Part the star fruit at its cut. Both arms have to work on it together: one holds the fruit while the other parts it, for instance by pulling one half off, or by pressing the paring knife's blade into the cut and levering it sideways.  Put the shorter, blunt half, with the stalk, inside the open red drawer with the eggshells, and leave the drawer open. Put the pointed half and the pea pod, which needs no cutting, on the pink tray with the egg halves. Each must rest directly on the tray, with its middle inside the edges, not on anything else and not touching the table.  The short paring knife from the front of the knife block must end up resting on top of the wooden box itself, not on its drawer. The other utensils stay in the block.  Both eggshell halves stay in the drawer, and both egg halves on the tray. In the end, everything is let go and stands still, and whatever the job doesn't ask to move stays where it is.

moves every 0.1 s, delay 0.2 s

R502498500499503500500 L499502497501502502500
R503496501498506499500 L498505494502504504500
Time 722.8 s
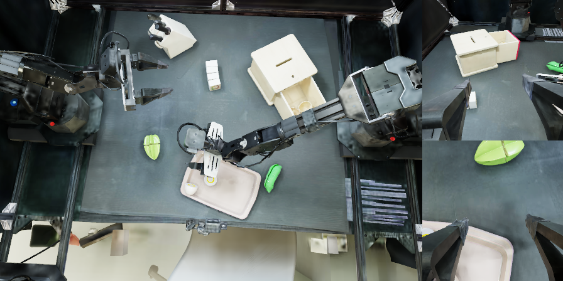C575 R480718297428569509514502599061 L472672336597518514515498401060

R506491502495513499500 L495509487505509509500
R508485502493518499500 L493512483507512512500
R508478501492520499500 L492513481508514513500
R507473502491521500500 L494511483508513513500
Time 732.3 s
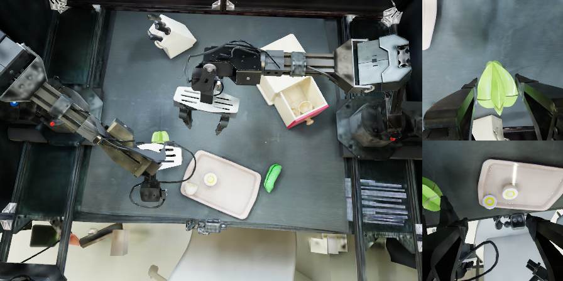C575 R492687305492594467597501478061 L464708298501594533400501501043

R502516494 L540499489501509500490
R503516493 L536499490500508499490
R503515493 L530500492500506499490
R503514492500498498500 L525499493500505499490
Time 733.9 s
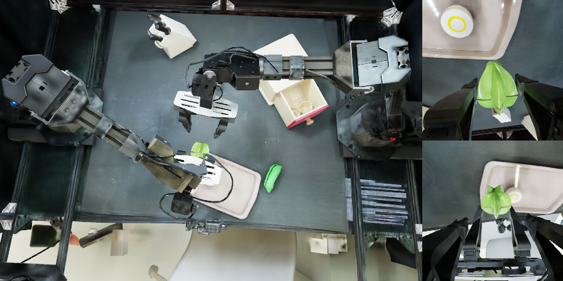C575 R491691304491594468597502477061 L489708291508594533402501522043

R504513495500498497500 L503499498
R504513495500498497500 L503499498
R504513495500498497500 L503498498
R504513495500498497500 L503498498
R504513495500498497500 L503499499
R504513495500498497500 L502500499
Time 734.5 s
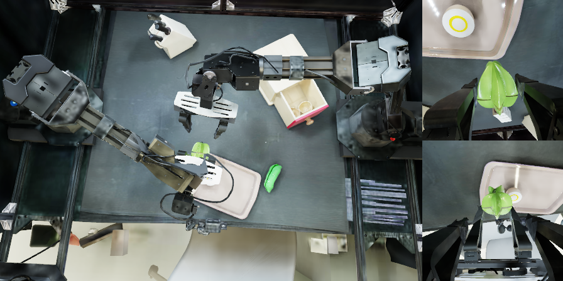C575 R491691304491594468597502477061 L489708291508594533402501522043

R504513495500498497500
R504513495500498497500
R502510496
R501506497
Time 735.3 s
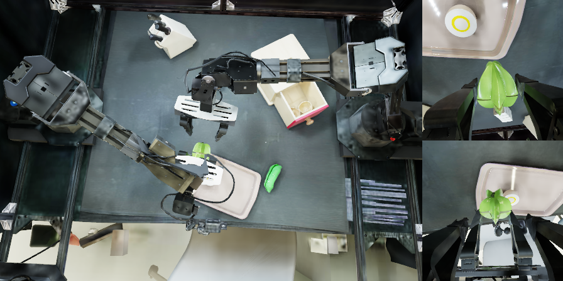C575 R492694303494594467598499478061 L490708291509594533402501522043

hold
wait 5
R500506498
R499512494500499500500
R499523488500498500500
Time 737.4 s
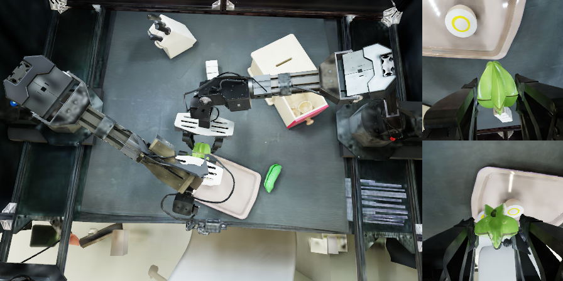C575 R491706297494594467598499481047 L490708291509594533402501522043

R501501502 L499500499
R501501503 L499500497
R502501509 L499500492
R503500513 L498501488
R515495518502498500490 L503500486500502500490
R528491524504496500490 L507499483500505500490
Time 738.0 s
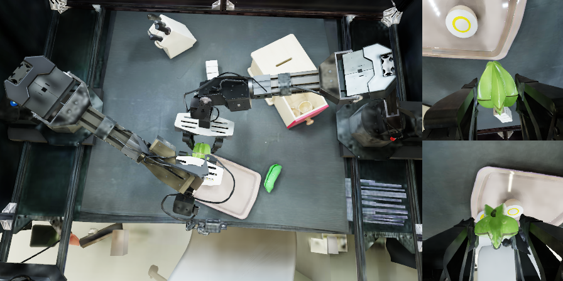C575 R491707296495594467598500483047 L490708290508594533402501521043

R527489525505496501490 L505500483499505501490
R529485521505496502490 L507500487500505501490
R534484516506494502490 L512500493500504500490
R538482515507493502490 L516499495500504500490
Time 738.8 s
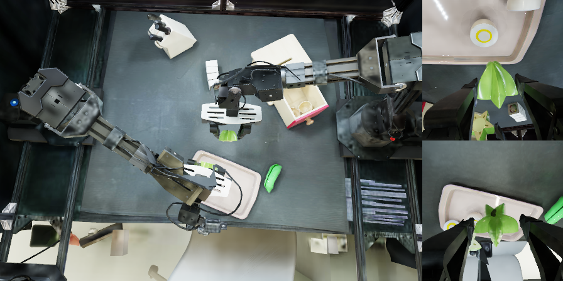C575 R511701305499597477600501497047 L496708284511594533404501530043

R526489512505496502490 L512499500
R526491514505495502490 L512499500500503500490
R531492517506494501490 L514498500500504500490
R536490521507493501490 L517498500500504500490
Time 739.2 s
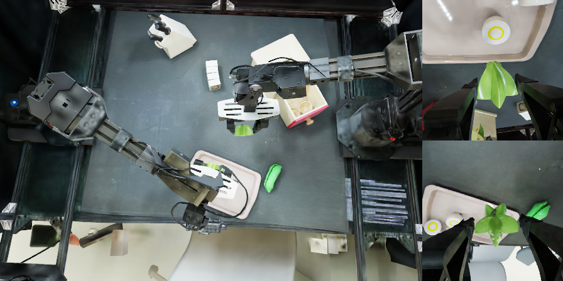C575 R521697308499599483600502506047 L501708283513594532406501534043

R525493516505496501490 L512499501
R525495518505496501490 L512499500499502500490
R530495522506494501490 L514499500499503500490
R535494526507493501490 L517499500500504500490
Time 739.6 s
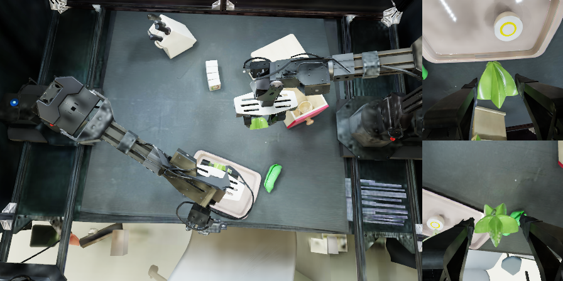C575 R531694313498599489599503514047 L505707283514594532407501538043

R524496520505496500490 L511500500
R523498521505496500490 L508503500
R528499525506494500490 L507506501
R533498530507493501490 L508508500500502500490
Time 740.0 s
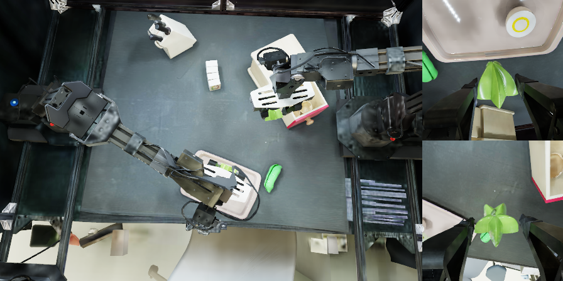C575 R541692319498600495597503523047 L509708282515594531409501541043

R523499522505496501490 L506505501
R523500522506496500490 L504505501
R526501526506494500490 L503506501
R529500529507494500490 L502509501
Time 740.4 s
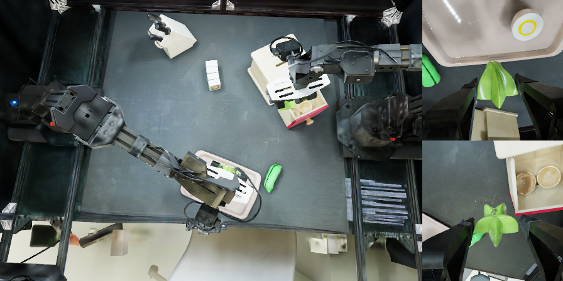C575 R550690326496600502595503531047 L511710282515594531409501543043

R522501523505497500490 L500508502
R518504520504497500490 L499506503
R517507518504496500490 L499506503
R516508518504497499490 L499505503
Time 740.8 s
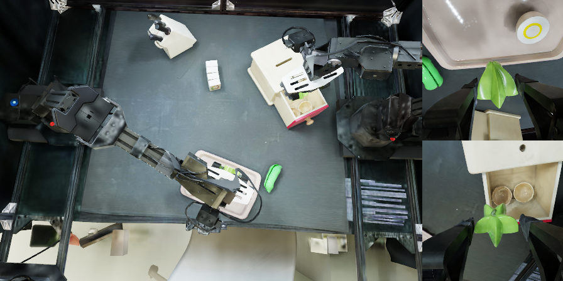C575 R558690333495600508592502539047 L512712281516594531410501543043

R514507515503498499490 L499505503
R512507513503499499490 L499504503
R510506511 L499504503
R507505508502499499490 L499504503
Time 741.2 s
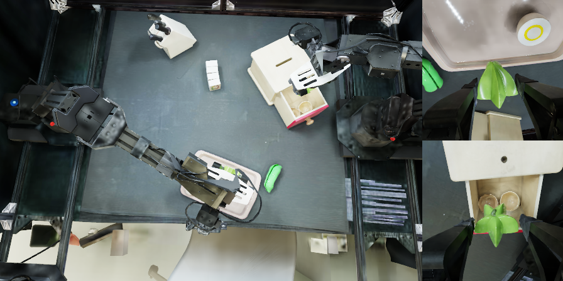C575 R563691338494599511590501543047 L512713281516594531410501544043

R504508506 L498503503
R502510505 L498502504
R501511505 L499501503
R502513504 L499501503
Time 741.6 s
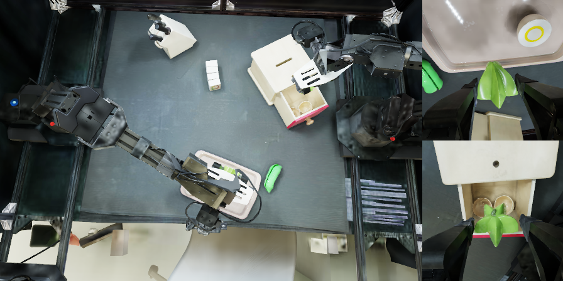C575 R564692339493599513590501544047 L512714281516594531410501544043

R502511504 L499501503
R502508504 L499500503
R502507503 L499500503
R502506503 L499500503
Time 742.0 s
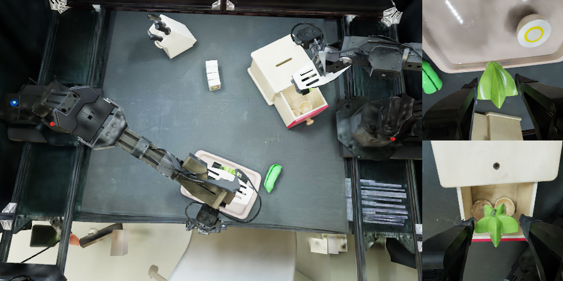C575 R564694340493599513590501544047 L512714281516594531410501544043

R502506503 L499500503
R503506503 L499500503
R502505503
R502505503
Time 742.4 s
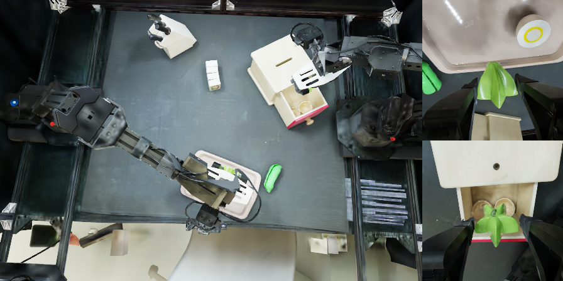C575 R564694340493599513590501544047 L511714282515594531410501543043

R502505503
R502505503
R502505503
R502505503
R502505503
R502505503 L501498500
R502505503 L501498499
R502505503
R502504502
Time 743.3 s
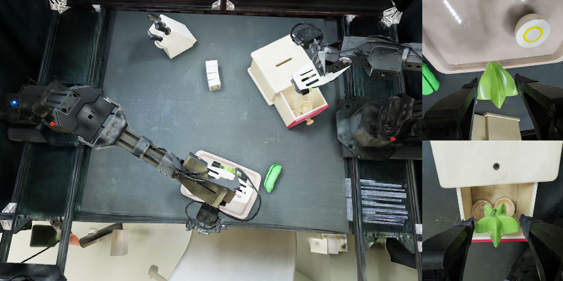C575 R564694340493599513590501544047 L511715282515594531410500543043

R501503501
hold
hold
hold
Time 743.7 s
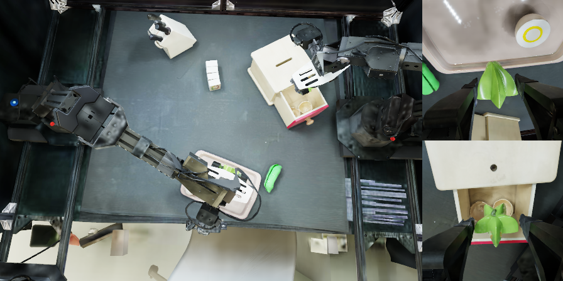C575 R564695340494599513590499544047 L511715282515594531410500543043

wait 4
R500507500 L502503499
R501514499 L503507499
R501525498 L504514499
R500533498 L505521500
R499536500 L503524500
R498537502 L502521501
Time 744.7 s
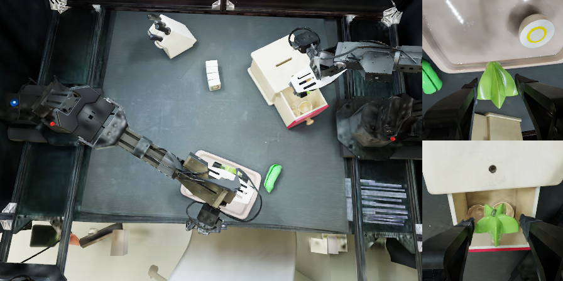C575 R565703340495599513590499544047 L513716281516594530410502543043

R499529502 L501518501
R499521502 L500517502
R500513501 L499515502
R499508501 L499514502
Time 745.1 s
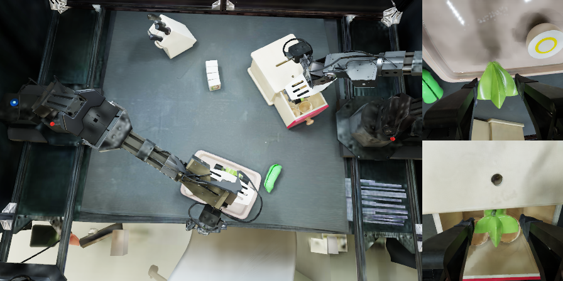C575 R564714341494599513590499545047 L513720281517594530410502543043

R500504500499501500514 L498513503501500502514
R500502500499501500507 L497512503501500502511
L497511503501500502508
L497511504
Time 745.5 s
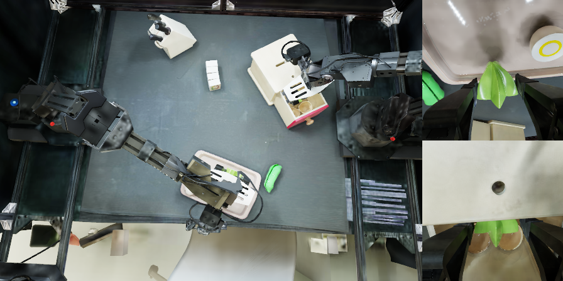C575 R564716341494599513590499544055 L514720281517594530410503543053

L497511504
L497511504
R501491498 L497501503
R502482497 L496492503
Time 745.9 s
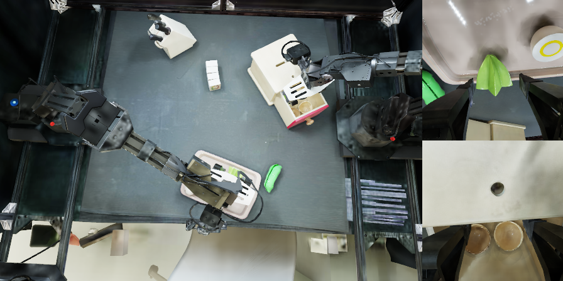C575 R564716341494599512590500544054 L514721281517594530410503543053

R502462494 L494473507500496500500
R499445492501501502500 L492456510498493498500
R493454479500506502500 L488462516496488496500
R487470468499512502500 L484478521495485495500
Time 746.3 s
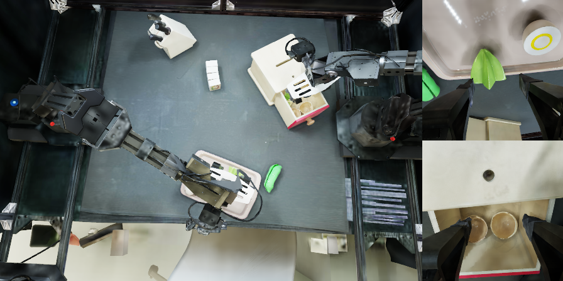C575 R566706340496599512591498542054 L512713282516594531408503540053

R486483468498510501500 L485492520496487496500
R486488466498511501500 L484496520496487497500
R485492464498514501500 L481496521496485496500
R487494467498511501500 L483497519497487497500
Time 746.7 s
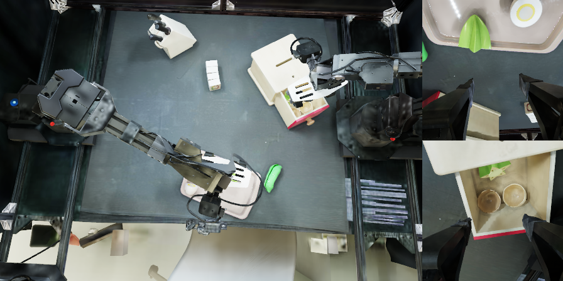C575 R563699330498599511596499527054 L508706289517595528403511523053

R486495466498511501500 L484497519496487496500
R485497464498515501500 L482497521496485496500
R486497467498512501500 L484499518496487497500
R486499465498511501500 L483499520496487497500
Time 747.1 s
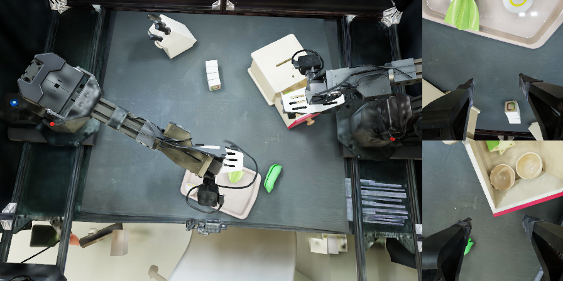C575 R558699318499600509600500509054 L503703296518595526402517504053

R485500463497514501500 L482499521496485496500
R487500466498511501500 L484499518497487497500
R487502465498511501500 L484499519497487497495
R485503463497514502500 L482500520496486496495
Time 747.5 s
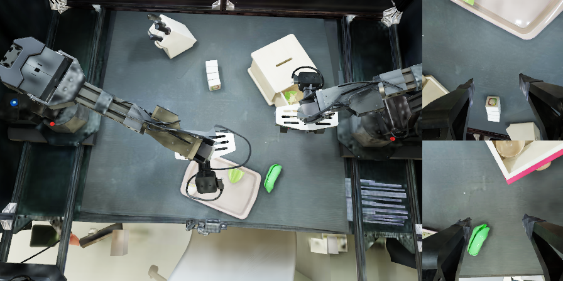C575 R554700307501600507600500492054 L498700303519595524404523486053

R487504466497512501500 L483500518496487497500
R487504464497512501500 L483500520496486497500
R486506462497514501500 L482500521496485497500
R487504464498512502500 L484502518497487497500
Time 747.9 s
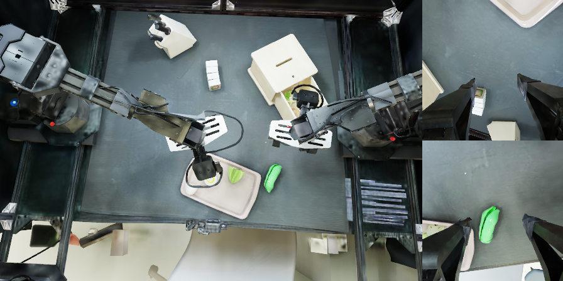C575 R550703296502600504597499475054 L493698310521595522409527469048

R489512468498510502500 L482501520496485497500
R490520470498510501500 L479500523495483496500
R492515479498506501500 L484502518496488498500
R495511487 L484501520496486497500
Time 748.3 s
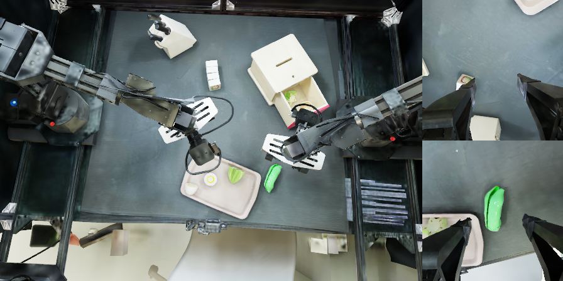C575 R546709286502600502591499460054 L488695317523595520419530450048

R497510493 L480502522496483497500
R499506495 L477499526495480495500
R501502496 L476499528494480495500
R503499497 L476500528494480495495
